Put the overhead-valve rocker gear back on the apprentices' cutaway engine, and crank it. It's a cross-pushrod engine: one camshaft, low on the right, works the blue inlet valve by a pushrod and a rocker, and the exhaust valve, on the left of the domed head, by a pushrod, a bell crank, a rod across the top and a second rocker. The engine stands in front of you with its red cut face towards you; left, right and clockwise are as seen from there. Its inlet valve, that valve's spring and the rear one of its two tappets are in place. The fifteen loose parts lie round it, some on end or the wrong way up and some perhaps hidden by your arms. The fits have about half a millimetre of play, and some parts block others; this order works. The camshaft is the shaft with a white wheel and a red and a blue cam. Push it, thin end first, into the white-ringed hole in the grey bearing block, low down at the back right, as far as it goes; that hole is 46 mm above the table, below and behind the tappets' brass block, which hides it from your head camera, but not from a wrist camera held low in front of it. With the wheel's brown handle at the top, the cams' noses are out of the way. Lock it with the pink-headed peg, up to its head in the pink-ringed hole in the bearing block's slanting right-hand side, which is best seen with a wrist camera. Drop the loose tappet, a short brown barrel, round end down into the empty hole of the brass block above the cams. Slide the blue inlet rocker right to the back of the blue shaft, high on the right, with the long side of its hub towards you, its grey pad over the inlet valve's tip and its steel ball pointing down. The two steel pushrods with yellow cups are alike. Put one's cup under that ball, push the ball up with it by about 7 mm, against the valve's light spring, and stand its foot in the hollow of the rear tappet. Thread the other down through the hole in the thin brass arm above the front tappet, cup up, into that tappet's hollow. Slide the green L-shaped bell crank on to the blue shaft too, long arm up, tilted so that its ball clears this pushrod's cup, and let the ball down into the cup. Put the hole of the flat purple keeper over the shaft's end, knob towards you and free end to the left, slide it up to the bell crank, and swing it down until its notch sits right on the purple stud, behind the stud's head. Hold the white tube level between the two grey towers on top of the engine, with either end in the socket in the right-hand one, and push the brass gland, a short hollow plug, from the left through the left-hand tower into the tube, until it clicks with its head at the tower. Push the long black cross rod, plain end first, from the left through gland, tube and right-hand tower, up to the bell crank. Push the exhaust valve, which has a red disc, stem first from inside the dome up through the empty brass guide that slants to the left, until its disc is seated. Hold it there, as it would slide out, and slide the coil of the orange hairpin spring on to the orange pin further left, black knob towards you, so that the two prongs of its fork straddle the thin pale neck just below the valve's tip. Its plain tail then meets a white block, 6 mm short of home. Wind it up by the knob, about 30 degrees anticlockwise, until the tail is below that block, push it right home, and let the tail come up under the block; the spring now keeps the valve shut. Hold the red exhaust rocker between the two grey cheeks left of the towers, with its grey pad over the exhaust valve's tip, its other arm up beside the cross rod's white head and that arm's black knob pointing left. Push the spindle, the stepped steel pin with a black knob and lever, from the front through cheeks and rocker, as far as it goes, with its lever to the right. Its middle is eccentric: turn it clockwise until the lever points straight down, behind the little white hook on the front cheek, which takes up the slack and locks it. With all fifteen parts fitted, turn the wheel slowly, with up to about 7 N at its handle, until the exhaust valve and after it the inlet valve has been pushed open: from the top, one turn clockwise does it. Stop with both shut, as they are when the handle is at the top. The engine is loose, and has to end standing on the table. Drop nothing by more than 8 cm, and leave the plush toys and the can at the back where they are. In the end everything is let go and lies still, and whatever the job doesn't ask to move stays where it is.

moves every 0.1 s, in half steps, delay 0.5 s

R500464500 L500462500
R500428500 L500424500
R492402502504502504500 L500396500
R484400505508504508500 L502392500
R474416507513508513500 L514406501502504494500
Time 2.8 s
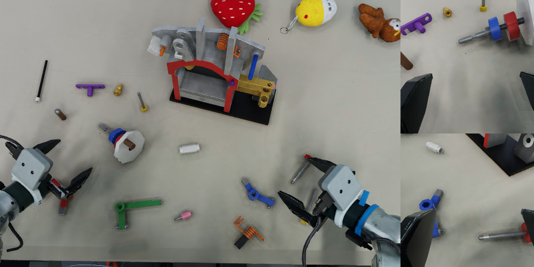C568 R543654293437547562569496573082e562629219 L440660305551545573578512438082e418636226

R468432510517510515500 L528418503505508488500
R461444514523514521500 L546438504509514480500
R455452516525516523500 L558452503511520475500
R449454517527518525500 L570464504515524471500
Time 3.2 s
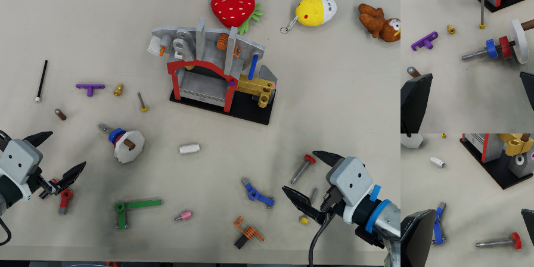C568 R542640294437544564569495572082e564626219 L440645305552545572577512437082e415633228

R447458517527516525500 L578472504514526469500
R462474508519510515500 L552486503509516480500
R462474510519508515500 L552486503509518480500
R457468512523512517500 L562482505511522475500
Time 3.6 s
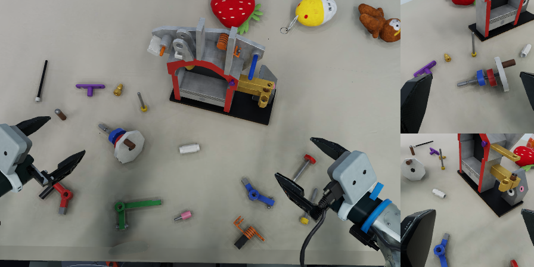C568 R536629296439528574576494565082e562629219 L447632306562535570573508432082e413632232

R464474510519510515500e480518503 L550484505509516482500
R464476508517508513500e484512503 L546488504507516484500
R464478510517508513500 L546488504509516484500
R462474510519508515500 L550484505511516481500
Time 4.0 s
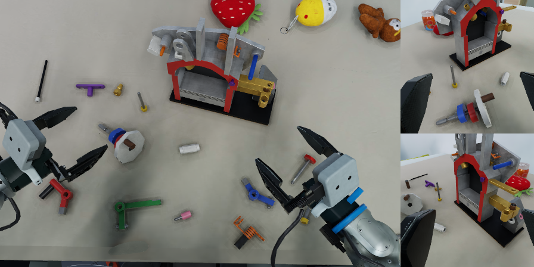C568 R529623299443510581582495558082e557636220 L458628306574520564565503424082e417636237

R472484503512506507500 L532494502505510490500
R484492501506502502500 L528494501504508492500
R490496499e512492497 L526492501506508492500
R494498498e516488495 L528490503505510490500
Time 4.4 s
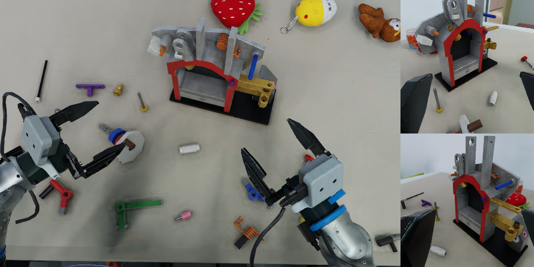C568 R523619301449495586586497551082e553640221 L467624307582505556557500418082e420639240

R494500498 L522494503506508492500
R494502498 L520496503504508494500
R496502498 L520494501504506496500
L520494501504506496500
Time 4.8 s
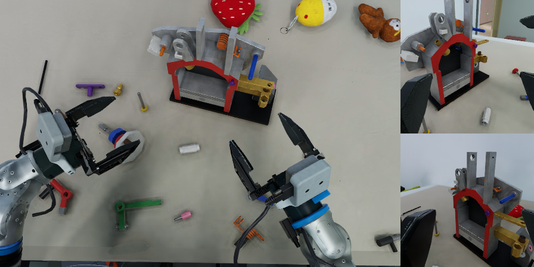C568 R520617302452489587588497548082e550642222 L472623308585498552552499415082e423641243

L520494501504506494500
Re518486497 L514496501504504496500
Re518486497 L508496502
L506498500
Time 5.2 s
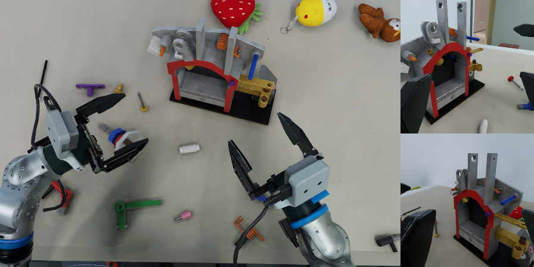C568 R520617302452489587587497548082e552641221 L476622308587492548548499412082e426643245

L506498500
L504498500
L504498500
L504498500
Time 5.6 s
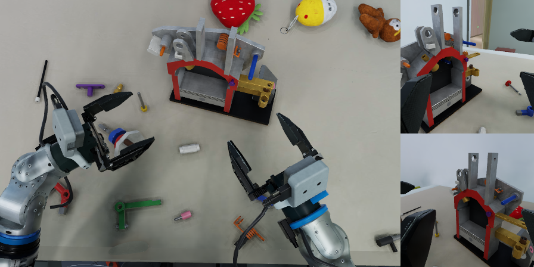C568 R519617302451489587587496549082e552640221 L478621308588489546546499411082e427644246

hold
hold
hold
hold
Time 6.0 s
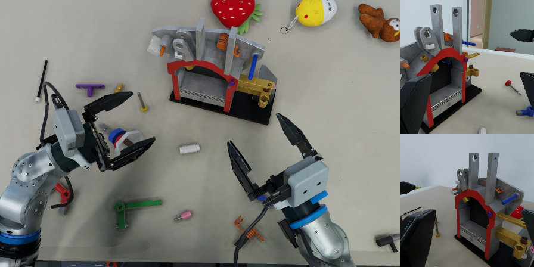C568 R520617302452489587587497548082e553639221 L479621308588489546546499411082e427644246

L470502509500506500500
L443504519500510500500
L435502521500508498500
L433500521500508496500
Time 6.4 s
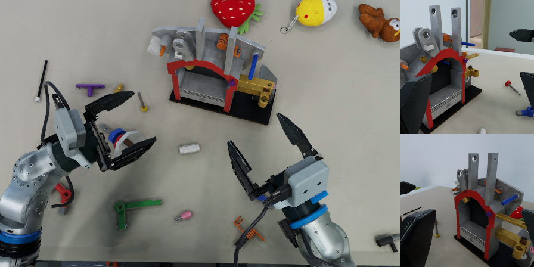C568 R520617302452489587587497548082e554639221 L479621308588489545546499411082e427643247

L433500519500508498500
L433500521500508498500
L455498512
L462498510502504498500
L466496508
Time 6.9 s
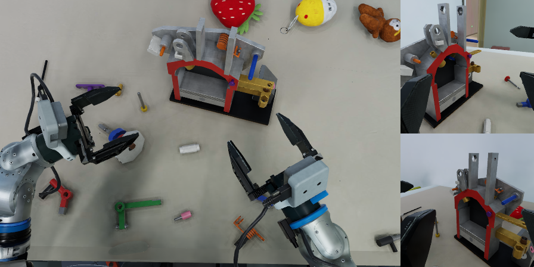C568 R520617302452489587587497548082e554639221 L471622311591489541541499409082e425641249

L464496510502504500500
L468498508
L472498507
L476498507
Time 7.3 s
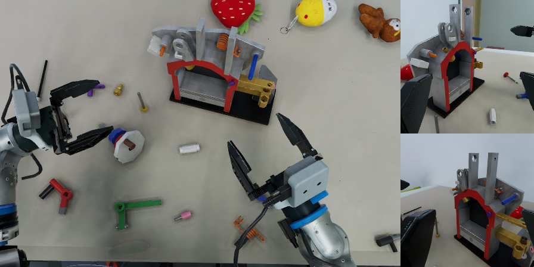C568 R520617302451489587587497548082e554639221 L462623314593488536536498407082e423638253

L478496507502502502500
L478496507
L478498505e486480509
L486500503e486484503
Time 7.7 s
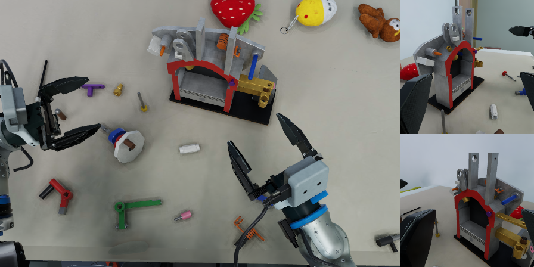C568 R520617302452489587587497548082e554639221 L458623315593488533533498406082e423636255

L492494500
L496496500
L494494500
L494494500
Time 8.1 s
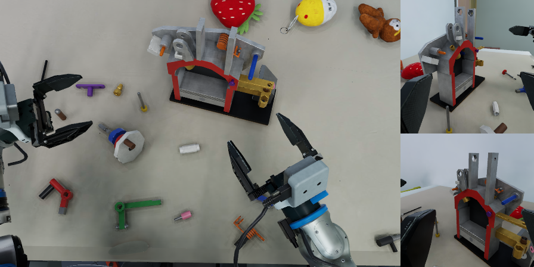C568 R520617302452489587587497548082e554639221 L455623316594488532532499405082e423635257

L494494500
L496496500
hold
hold
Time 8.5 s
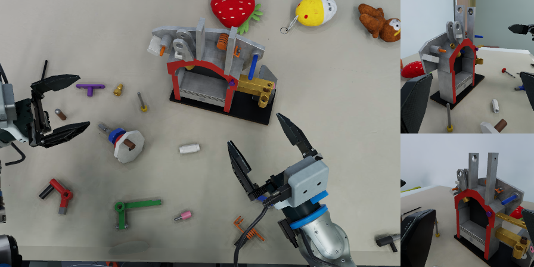C568 R520617302452489587587497548082e554639221 L454623316594488532532499405082e421634257

hold
R476518503490494495500
R450538504481490487500
R448538503481488485500
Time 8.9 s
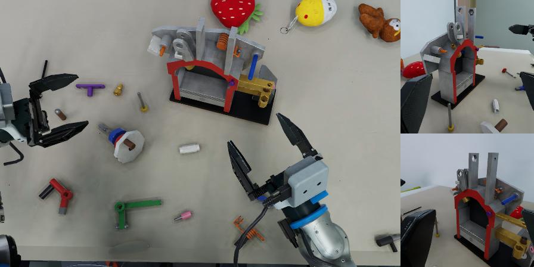C568 R520617302452489587587497548082e554639222 L453623316594488532532499405082e421633257

R444544501479488485500
R440548501477488481500
R446542501479488485500e515494551
R444548499477488483500e511492558
R440552501475486483500
R448546501477488485500
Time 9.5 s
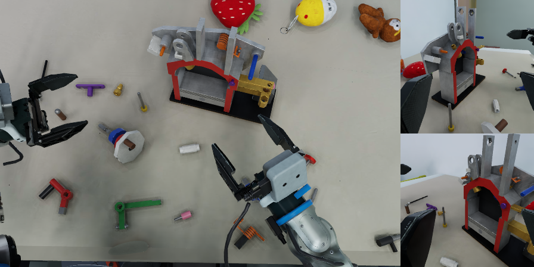C568 R513622303447500585585496553082e555639226 L453623316594488532532499405082e421633257

R448552499475488483500
R442554501475488481500
R448544501479490483500
R448550501477490481500
